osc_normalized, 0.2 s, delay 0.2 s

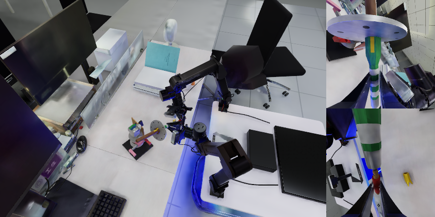R 254 -12 121, -34 40 -85, 84 -28 -46, 13. L 313 90 172, 98 -18 -9, 0 -47 88, 18. Camera 201 627 1023, 16 -60 -79, -97 -26 0

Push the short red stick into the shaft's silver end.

[0.019, 0.025, 0.016, 0.003, -0.005, 0.002, 1.00, 0.000, 0.000, 0.000, 0.000, 0.000, 0.000, 1.00]
